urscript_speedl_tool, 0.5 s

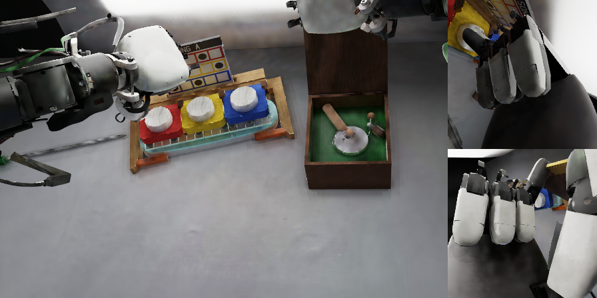R 60 516 653, 8 89 44, 99 -1 -16, 23, tips 39 98 68, 42 49 75, 22 76 5, 36 77 -8, 48 76 -26. L -249 588 582, 1 100 -1, 71 0 71, 24, tips 37 -92 65, 37 -40 66, 23 -70 6, 37 -68 -8, 51 -65 -21. Camera 719, -18 77 61, 98 22 0

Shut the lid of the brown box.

speedl(in_tool([-0.117, -0.001, -0.076, 0.01, -0.16, -0.01]), a=5) # right
rq_move(216) # right
set_thumb([0.000, -0.005, -0.001]) # right
set_index([0.000, 0.005, -0.002]) # right
set_middle([0.000, 0.000, 0.000]) # right
set_ring([0.000, 0.000, 0.000]) # right
set_little([0.000, 0.000, 0.000]) # right
speedl(in_tool([0.000, 0.000, 0.000, 0.00, 0.00, 0.00]), a=5) # left
rq_move(176) # left
set_thumb([0.000, 0.000, 0.000]) # left
set_index([0.000, 0.000, 0.000]) # left
set_middle([0.000, 0.000, 0.000]) # left
set_ring([0.000, 0.000, 0.000]) # left
set_little([0.000, 0.000, 0.000]) # left
